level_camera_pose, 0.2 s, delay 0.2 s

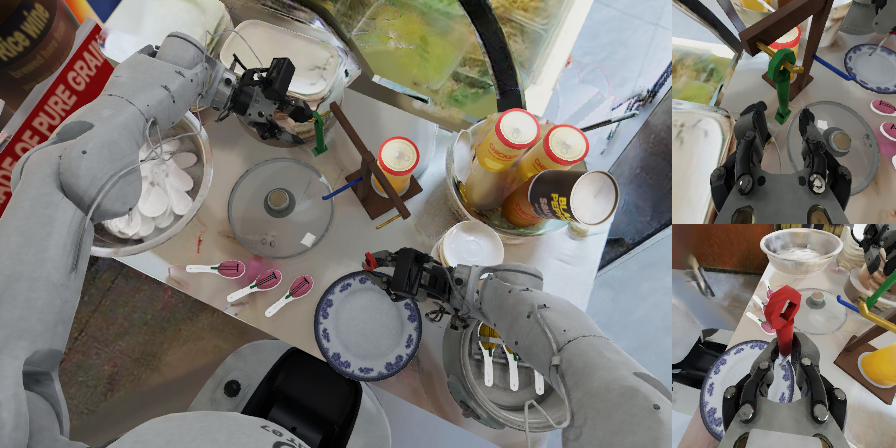R 57 740 126, -92 30 26, 27 -1 96, 16. L -66 741 399, 86 45 -24, -26 0 -97, 41. Camera 891, 0 96 27, 100 0 0
R514685281408530526527499596016 L484685350586545476474500403041

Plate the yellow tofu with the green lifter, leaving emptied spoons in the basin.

R529679277413530538540499592000 L484685350586545476474500403042
